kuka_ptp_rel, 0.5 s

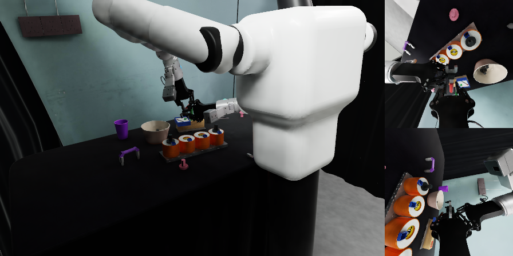R joints 60 40 -100 -109 -17 33 -13, 449 59 173, 73 65 -23, 19 13 97, 7. L joints -113 21 122 -81 52 -49 -3, 481 32 187, 10 -37 -93, 63 74 -22, 29. Camera -438 532 525, 80 -46 -39, -50 -87 -1

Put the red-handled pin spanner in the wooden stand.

R: GRIP(0.0)
L: PTP_REL {A1 -4.67, A2 10.89, A3 0.54, A4 -5.93, A5 6.81, A6 -2.65, A7 6.00}
L: GRIP(30.4)
